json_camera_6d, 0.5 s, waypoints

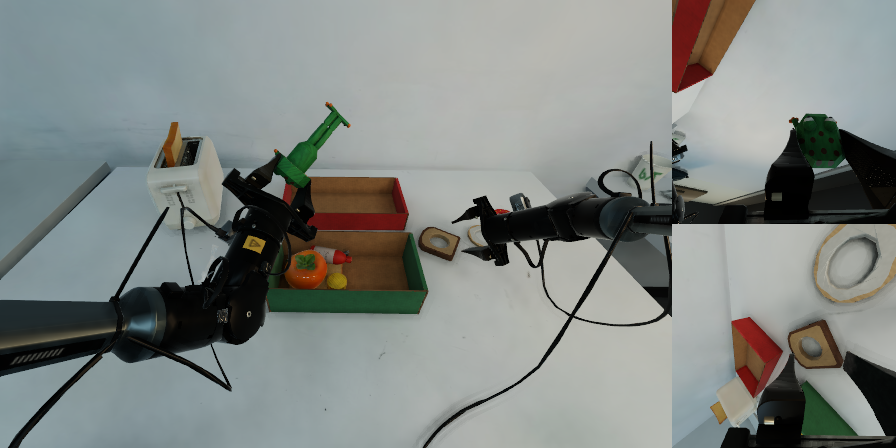R 292 26 644, -38 17 91, 30 95 -5, 62. L -72 -76 433, 21 -78 58, -70 -54 -47, 52. Camera 512, 2 -73 -68
{"right": {"position": [0.292, 0.026, 0.644], "rotation": [0.873, -0.254, 0.417, 0.302, 0.952, -0.053], "gripper": 0.062}, "left": {"position": [-0.072, -0.076, 0.433], "rotation": [-0.680, 0.309, 0.664, -0.701, -0.540, -0.467], "gripper": 0.052}}

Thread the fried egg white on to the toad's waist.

{"right": {"position": [0.341, 0.005, 0.654], "rotation": [0.452, -0.871, 0.190, 0.846, 0.487, 0.217], "gripper": 0.085}, "left": {"position": [-0.022, -0.058, 0.407], "rotation": [-0.630, 0.249, 0.736, -0.698, -0.596, -0.396], "gripper": 0.012}}
